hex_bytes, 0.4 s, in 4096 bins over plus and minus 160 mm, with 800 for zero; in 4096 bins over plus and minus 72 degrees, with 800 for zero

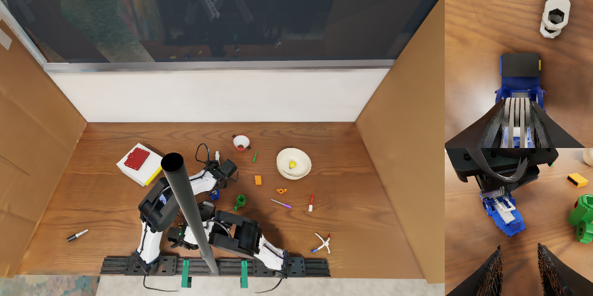R -64 957 315, 31 46 84, 95 -5 -32, 38. L -58 968 447, -15 90 42, 98 8 19, 20. Camera 1017, -1 83 55, 100 1 0

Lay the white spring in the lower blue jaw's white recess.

8008008008008008009D77C880A87F800800800FFF
